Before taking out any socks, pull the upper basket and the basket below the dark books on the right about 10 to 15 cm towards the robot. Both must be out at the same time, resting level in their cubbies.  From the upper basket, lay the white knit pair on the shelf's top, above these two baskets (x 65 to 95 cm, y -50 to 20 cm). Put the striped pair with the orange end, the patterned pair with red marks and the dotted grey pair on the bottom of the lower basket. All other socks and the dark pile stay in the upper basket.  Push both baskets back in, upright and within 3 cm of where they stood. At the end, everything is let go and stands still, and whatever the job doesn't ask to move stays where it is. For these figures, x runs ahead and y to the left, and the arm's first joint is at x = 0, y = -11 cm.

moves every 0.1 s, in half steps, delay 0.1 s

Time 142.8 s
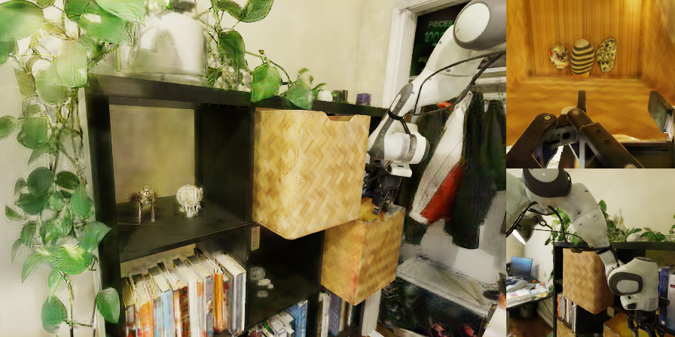C511 R625588487492599510582501558063e629447393

R504498514
R502498514
R500498514
R500498512
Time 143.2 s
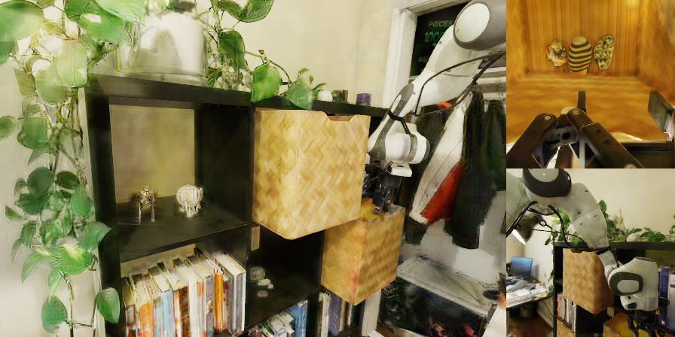C511 R626588487493599510581500558063e629447393

R499500508
R501504504
R500504502
R500506502
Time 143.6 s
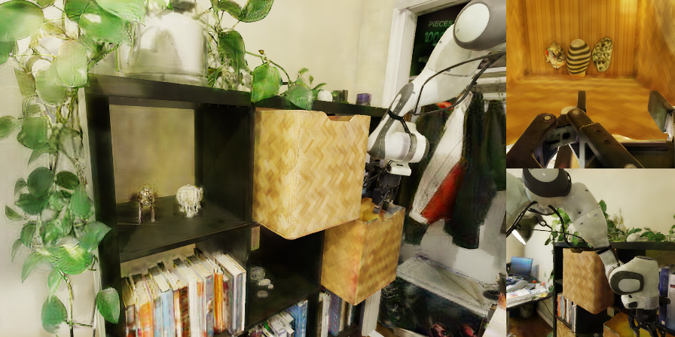C511 R626587488493599510581499558063e629447393

R500504502
hold
hold
hold
